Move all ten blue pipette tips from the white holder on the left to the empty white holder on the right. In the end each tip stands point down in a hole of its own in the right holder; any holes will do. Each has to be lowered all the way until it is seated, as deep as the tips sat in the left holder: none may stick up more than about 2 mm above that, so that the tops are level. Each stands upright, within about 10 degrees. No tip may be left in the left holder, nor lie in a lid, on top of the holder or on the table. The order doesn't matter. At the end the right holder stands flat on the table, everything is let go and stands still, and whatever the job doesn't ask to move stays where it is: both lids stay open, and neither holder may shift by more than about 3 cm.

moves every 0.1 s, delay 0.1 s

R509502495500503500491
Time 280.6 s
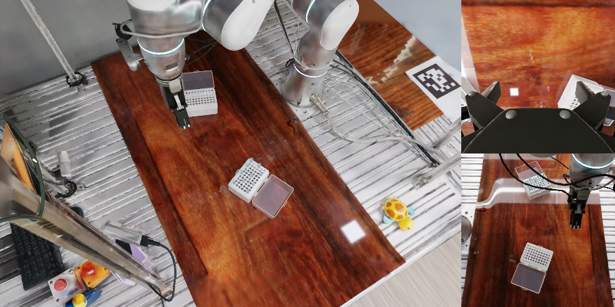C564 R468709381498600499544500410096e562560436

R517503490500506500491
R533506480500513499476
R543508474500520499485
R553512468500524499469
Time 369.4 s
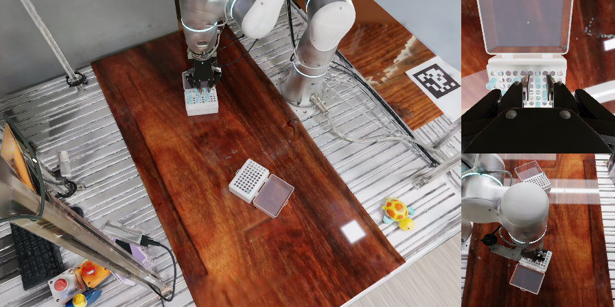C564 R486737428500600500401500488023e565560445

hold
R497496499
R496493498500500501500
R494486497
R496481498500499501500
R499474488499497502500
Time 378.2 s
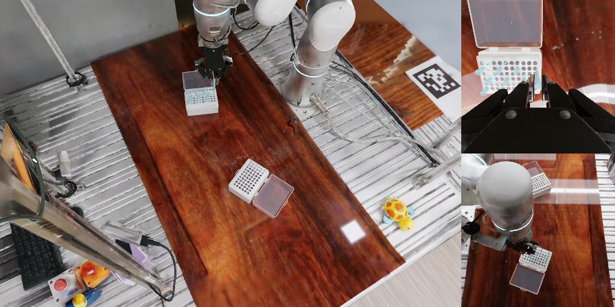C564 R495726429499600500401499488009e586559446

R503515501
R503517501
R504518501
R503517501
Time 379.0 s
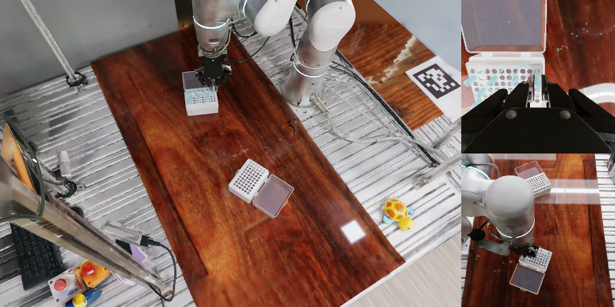C564 R494736429500600500401500488009e573559445

R500504500
R499502500500500500514
R499500499500500500514
R500500499500500500514
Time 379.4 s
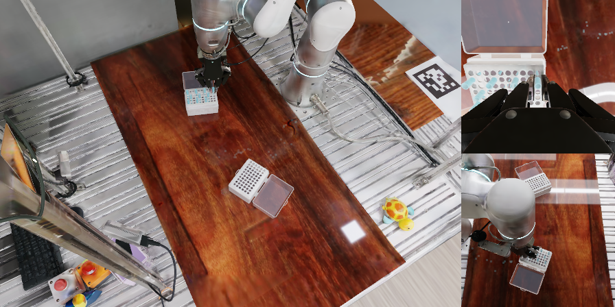C564 R494737429500600500401500488018e571559445

R500500499500500500505
hold
hold
R495490498500499502500
R491480497499499503500
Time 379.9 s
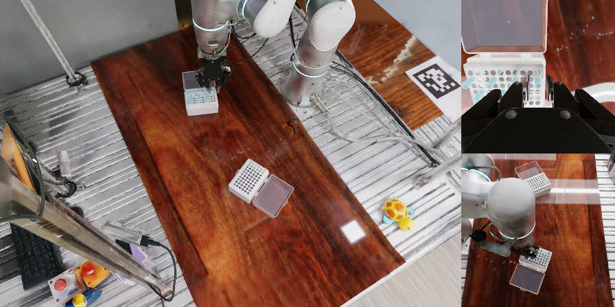C564 R494735429499600500401499487023e576559445

R491466497499500503506
R493457498500501502506
R492456498500500502518
R493461497499500502513
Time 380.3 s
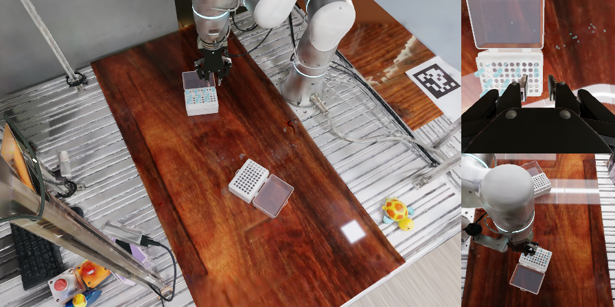C564 R494723429500600500401500487029e588559446

R497474499499500501521
R499483501500500500511
R500492501500501499509
R497496500
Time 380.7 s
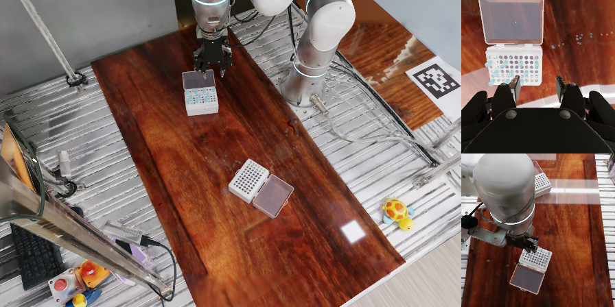C564 R495716429500600500401500487050e596560446

R498499500
hold
hold
hold
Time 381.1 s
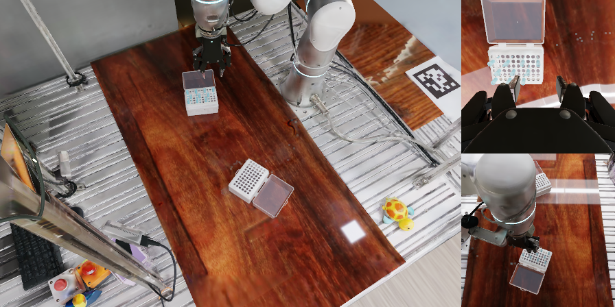C564 R494715429500600500401500487050e596560446

hold
hold
hold
hold
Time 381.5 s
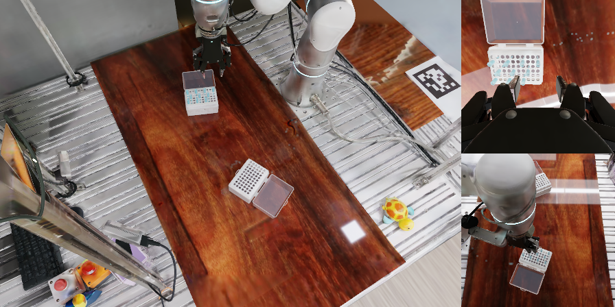C564 R494715429500600500401500488050e596560446

hold
hold
hold
hold
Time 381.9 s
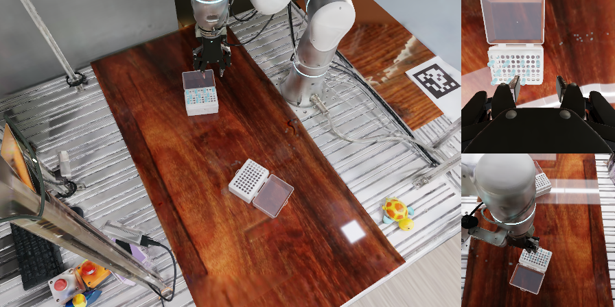C564 R494715429500600500401500488050e596560446

hold
hold
hold
hold
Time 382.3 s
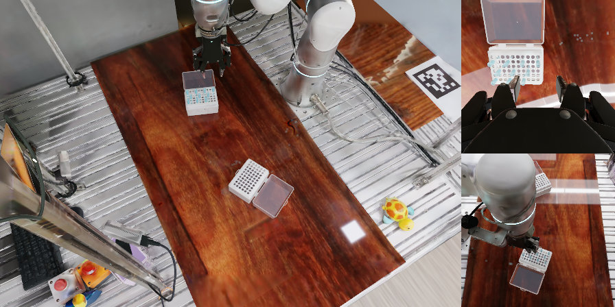C564 R494715429500600500401500488050e596560446

done
